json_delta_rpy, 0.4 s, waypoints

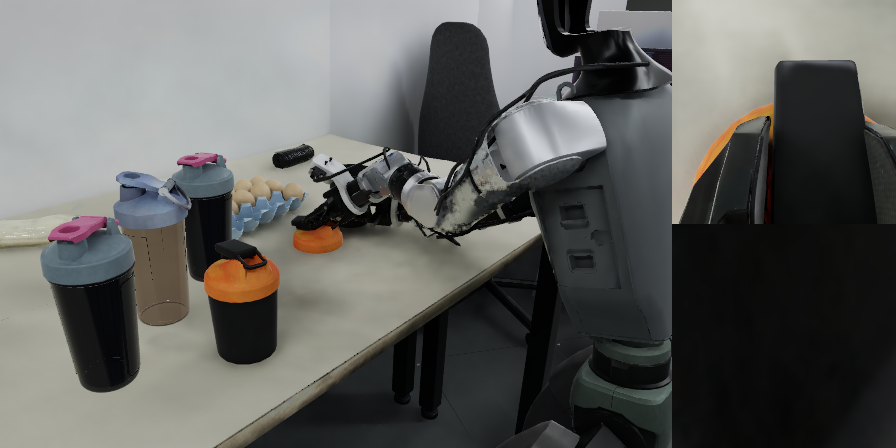R 453 -65 36, 95 29 -5, 29 -96 -2, 78. L 442 50 39, 76 30 -57, 37 -93 0, 29. Camera -230 706 411, 63 -68 -37, -73 -68 0

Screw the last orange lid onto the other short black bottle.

{"right": {"position": {"x": 1.0, "y": 0.9, "z": 2.1}, "rotation": {"roll": 0.0, "pitch": -0.1, "yaw": 0.3}, "grip": 0.44}, "left": {"rotation": {"roll": 0.5, "pitch": -0.6, "yaw": -0.3}, "grip": 0.00}}
